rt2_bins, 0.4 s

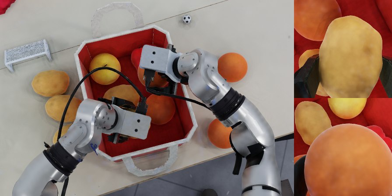R 391 -47 101, 30 54 -78, 92 -37 10, 74. L 291 29 74, 4 -42 -91, -86 44 -25, 63. Camera 74 33 927, 30 -6 -95, -21 -98 0

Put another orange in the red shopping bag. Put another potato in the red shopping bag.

0 128 129 118 127 128 130 152 128 127 115 134 127 126 183
